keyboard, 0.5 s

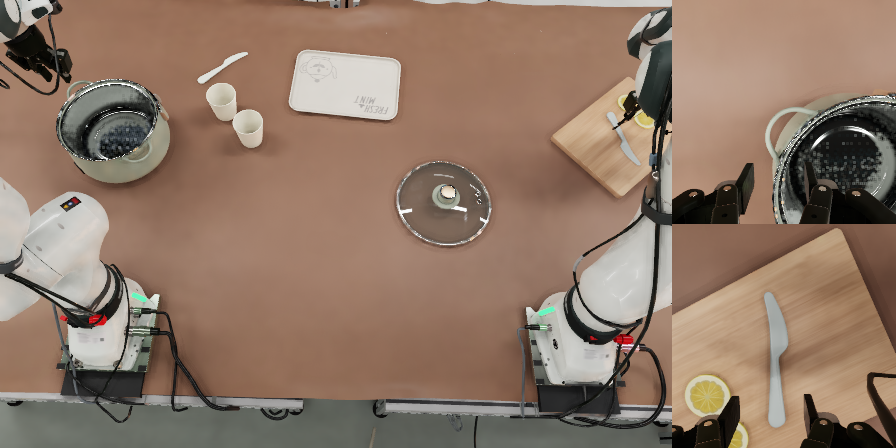R 791 1067 796, 1 100 0, -97 1 -22, 56. L -653 986 826, 6 100 5, 99 -6 -12, 46. Camera 1180, 1 91 41, 100 -2 0

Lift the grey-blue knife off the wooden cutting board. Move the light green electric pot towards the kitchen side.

R> x1 L> a9 s33 k2 q3 x1
